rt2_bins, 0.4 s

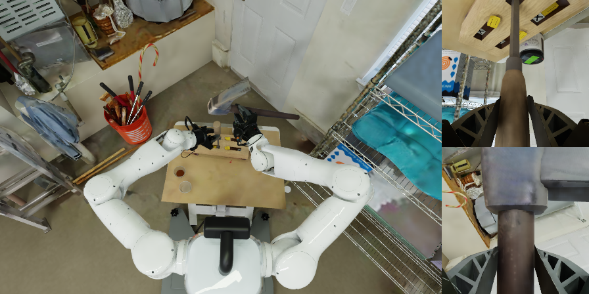R 584 -40 383, 89 45 3, 13 -31 94, 32. L 552 38 214, 50 -70 -51, 80 59 -3, 30. Camera -31 25 1220, 45 -1 -89, 3 -100 2

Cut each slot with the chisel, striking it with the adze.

0 128 128 128 128 128 128 255 128 131 127 128 128 128 255
